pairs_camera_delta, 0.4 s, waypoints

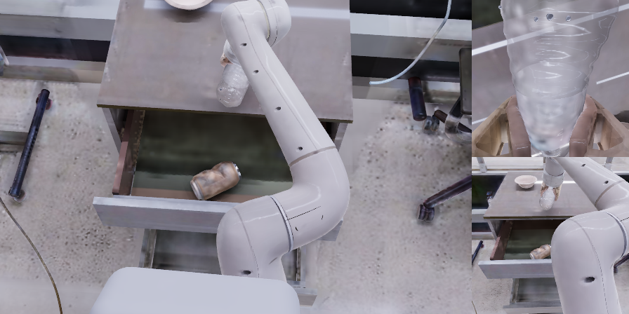R 11 -210 1328, -11 18 98, -93 -35 -4, 58. Camera 1121, 0 -48 -88

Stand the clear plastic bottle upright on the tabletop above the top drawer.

position x=-1 y=-5 z=-28 rotation rx=+0.8 ry=-0.3 rz=-0.1 grip=-40
